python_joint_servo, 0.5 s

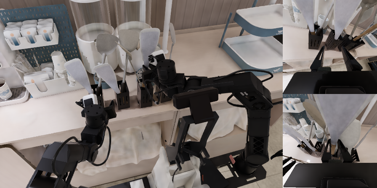R joints 58 112 -86 -12 -46 10, 367 18 272, 96 19 -18, 19 -98 -1, 20. L joints -25 78 -17 -46 7 -23, 305 207 168, 92 -29 -27, -19 -92 34, 50. Camera -203 197 769, 65 -18 -74, -26 -96 0
right.servo_j([1.006, 1.959, -1.500, -0.208, -0.795, 0.181])
right.gripper.move(0.020)
left.servo_j([-0.441, 1.358, -0.302, -0.801, 0.129, -0.404])
left.gripper.move(0.050)

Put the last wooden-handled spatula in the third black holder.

right.servo_j([0.985, 1.984, -1.207, -0.492, -0.753, 0.288])
right.gripper.move(0.000)
